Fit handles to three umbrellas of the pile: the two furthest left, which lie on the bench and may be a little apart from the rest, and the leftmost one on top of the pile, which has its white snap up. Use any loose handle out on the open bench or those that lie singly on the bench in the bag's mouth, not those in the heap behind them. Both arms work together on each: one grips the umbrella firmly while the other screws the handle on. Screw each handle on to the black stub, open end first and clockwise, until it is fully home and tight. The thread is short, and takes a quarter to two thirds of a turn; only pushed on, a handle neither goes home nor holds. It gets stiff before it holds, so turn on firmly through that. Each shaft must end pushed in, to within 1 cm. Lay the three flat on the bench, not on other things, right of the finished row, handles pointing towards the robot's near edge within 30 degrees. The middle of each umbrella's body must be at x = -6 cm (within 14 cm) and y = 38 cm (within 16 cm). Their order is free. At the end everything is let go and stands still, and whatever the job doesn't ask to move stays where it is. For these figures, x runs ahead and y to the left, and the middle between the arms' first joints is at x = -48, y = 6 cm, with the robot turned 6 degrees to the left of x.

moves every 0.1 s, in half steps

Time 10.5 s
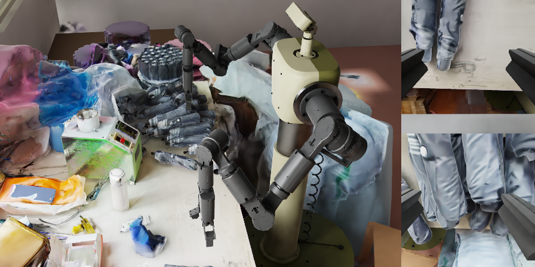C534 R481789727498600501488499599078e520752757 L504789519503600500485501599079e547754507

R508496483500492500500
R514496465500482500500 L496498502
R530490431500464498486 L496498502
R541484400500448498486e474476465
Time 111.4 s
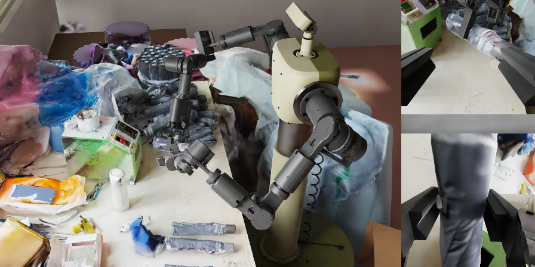C534 R471783630484584449435452441043e505727738 L474765601486550585592476530067e546754507

R525510442511432542490 L495528493517448407505
R530510433511432542490e500504446 L495528493516446409506
R532512429511434542490e503504442 L497528492516446409500e508520517
R527512439510442535490 L496532502513452419500e505518523
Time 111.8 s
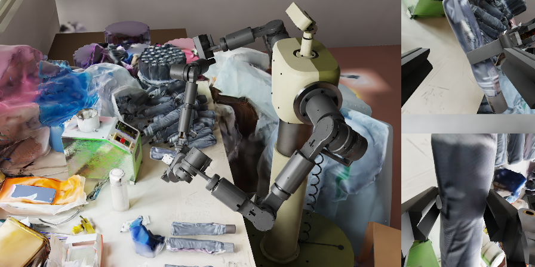C534 R477785616484584448491446416043e505727728 L472772599485550585548428550072e548757509

R524510446509450531490 L495530511512460429500
R516504464506470519490 L492532531510472451500
R508502483503486508490 L490534549505482470500
R503500494500494504490 L492534553504488478500
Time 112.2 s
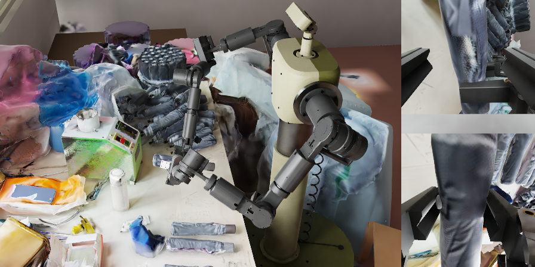C534 R480787609485584448515450415043e505726722 L471779607486550585525418552072e547759515

L492532555504492482500
L494522540504492484500
L497512524504490484500
L499506512504490482500
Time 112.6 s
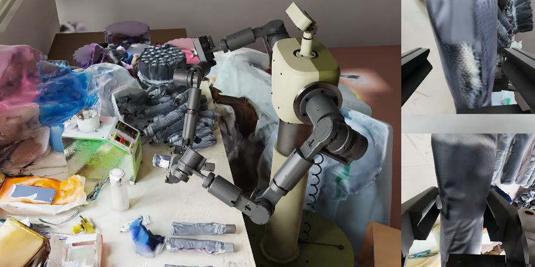C534 R481787609485584448515450415043e505726722 L470784614486550585524418552072e547760520

L500502504504492482500
L500500500502490484460
L500500500502490484460
L500500500504492484460
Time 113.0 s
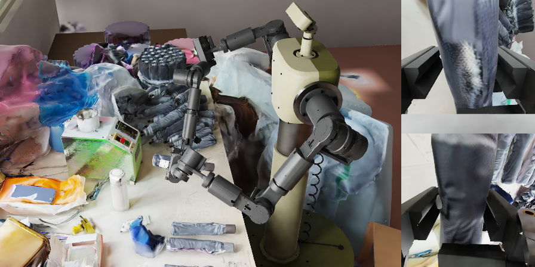C534 R480787609484584448515450415043e505726722 L469784614485550585524418552051e547760520

L502500500504492484460
L500500500502492486460
L500500500501494490460
L500500500503496494490
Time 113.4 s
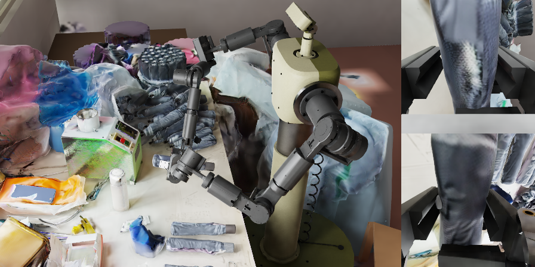C534 R480787609485584448515450415043e505726722 L469784614485550585518417552050e546760520

hold
hold
hold
hold
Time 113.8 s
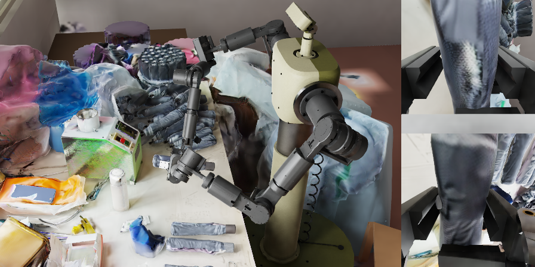C534 R480787609485584448515450415043e505726722 L469784614486550585517416552050e547761520

hold
hold
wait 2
R500500500500500500514
R500500500500500500507
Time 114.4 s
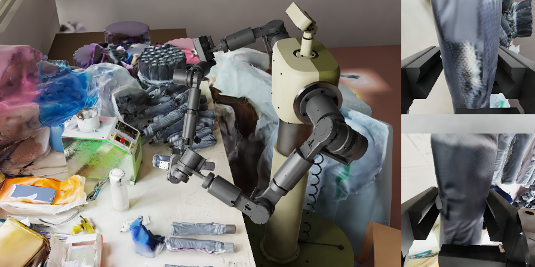C534 R480787609485584448514449415045e505726723 L469784614486550585516416552050e547761520

R503484510500500500530
R506470521500500500526
R510450535500500500518 L502502496496500500490
R513436550502500500505 L503504492492500499490
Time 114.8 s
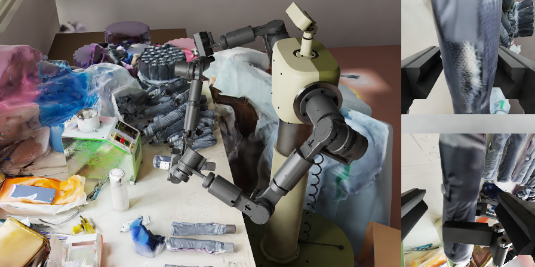C534 R482778614484583447515449415072e503722728 L470785614486552585515417553049e546760520

R506446569 L513516477478500498490
R503462583 L522528462464498494490
R500476593 L531540441447496490490
R497484596e510506586 L536546428435496487490
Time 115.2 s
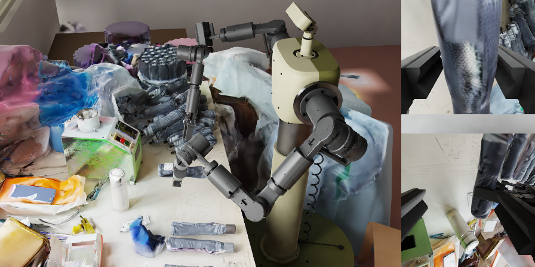C534 R482769632484583447516449415072e503718743 L476792604489576564508437577049e541754518

R497488584e514508574 L539550420429496488490
R498490572 L542550416427496488490
R499494544 L537550426435498489490
R500498518 L531552437443498490490
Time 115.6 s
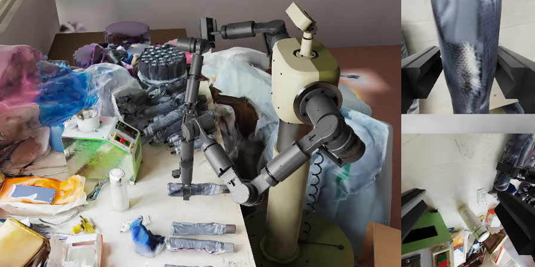C534 R482767645483584448515450415072e505718755 L485803587497598517501483598049e533745525

R501500506 L523562456460498494490e498514556
L513566471474498495490e515536548
L510574485486498496490
L502576498
